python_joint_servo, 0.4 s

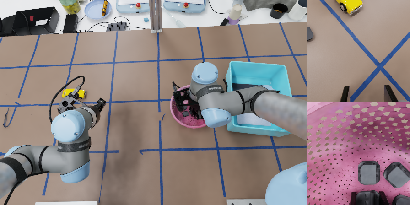R joints 100 -69 118 -140 -92 -91, 479 -157 21, 0 0 -100, 98 19 0, 29. L joints -92 -94 -143 -3 95 -51, 461 254 107, 51 10 -86, 68 -65 33, 42. Camera 167 -10 806, 42 4 -91, -2 -100 -5
right.servo_j([1.749, -1.200, 2.053, -2.438, -1.598, -1.586])
right.gripper.move(0.029)
left.servo_j([-1.597, -1.645, -2.496, -0.046, 1.661, -0.890])
left.gripper.move(0.042)

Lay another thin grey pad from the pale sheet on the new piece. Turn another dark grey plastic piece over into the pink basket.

right.servo_j([1.749, -1.197, 2.056, -2.446, -1.598, -1.586])
right.gripper.move(0.044)
left.servo_j([-1.500, -1.627, -2.399, -0.333, 1.618, -0.960])
